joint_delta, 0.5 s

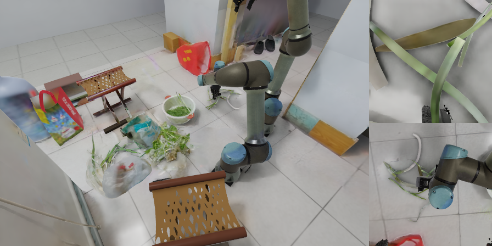R joints -61 -91 -26 -145 80 47, 360 -246 698, 20 -7 -98, 31 95 0, 87. L joints -126 -122 -94 -53 90 -101, 445 -243 32, 0 0 -100, -92 40 0, 10. Camera -152 790 1014, 45 -49 -74, -74 -67 0

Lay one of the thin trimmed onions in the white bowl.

L500548536416500500499
